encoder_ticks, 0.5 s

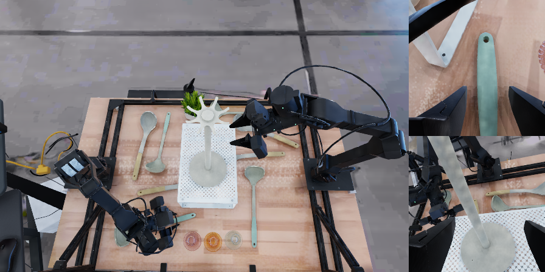R joints -9 74 81 -36 -14 8, 30 -70 366, -9 87 -48, 97 -3 -24, 61. L joints -49 108 47 -5 -39 -55, -184 136 19, 21 -66 -72, -96 -29 -1, 36. Camera -283 4 1034, 42 2 -91, 1 -100 -1
1944,2891,2965,1634,1884,2134,61,1490,3274,2585,1988,1602,1421,36

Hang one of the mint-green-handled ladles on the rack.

1946,2837,2883,1457,2200,2690,57,1502,3295,2587,2015,1607,1436,3
